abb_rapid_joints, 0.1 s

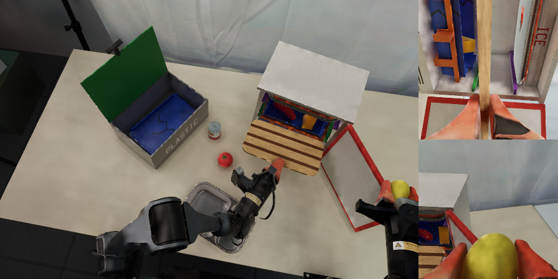R joints -7 32 -43 9 34 -9, 217 -327 358, 94 -16 -29, -16 -99 2, 41. L joints -71 121 -59 -47 -62 -68, 317 -113 155, 89 -46 -6, 6 -1 100, 7. Camera -19 33 970, 42 7 -90, 17 -99 0
T_ROB_R: MoveAbsJ [-7.2,31.7,-43.2,9.0,34.4,-9.4], vmax, fine, tool0;
T_ROB_R: g_MoveTo 41.3;
T_ROB_L: MoveAbsJ [-70.5,120.6,-58.8,-47.3,-61.5,-68.2], vmax, fine, tool0;
T_ROB_L: g_MoveTo 6.9;

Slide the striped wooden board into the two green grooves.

T_ROB_R: g_MoveTo 36.3;
T_ROB_L: MoveAbsJ [-70.8,123.0,-57.7,-45.2,-64.6,-71.8], vmax, fine, tool0;
T_ROB_L: g_MoveTo 0.0;
